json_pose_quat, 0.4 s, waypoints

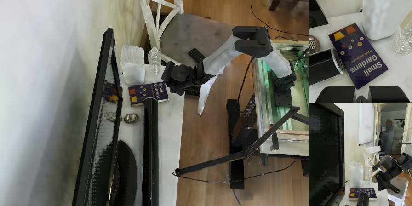R 479 6 88, 62 -18 -76, -27 -96 1, 0. Camera 507 704 1321, 4 -46 -89, -100 -7 -1
{"arm": {"position": [0.479, 0.006, 0.088], "rotation": [0.050, 0.930, -0.128, 0.341], "gripper": 0.000}}

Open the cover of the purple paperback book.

{"arm": {"position": [0.506, 0.037, 0.047], "rotation": [0.048, 0.928, -0.139, 0.342]}}
